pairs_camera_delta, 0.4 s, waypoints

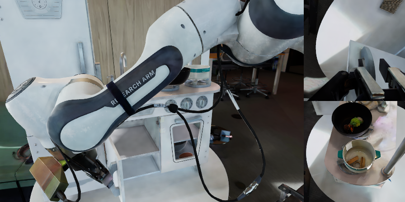R -136 237 534, 33 76 56, -73 -17 66, 32. Camera 669, -3 -95 -32

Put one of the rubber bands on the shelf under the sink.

position x=-8 y=-11 z=-9 rotation rx=+1.1 ry=+0.6 rz=+1.9 grip=-1
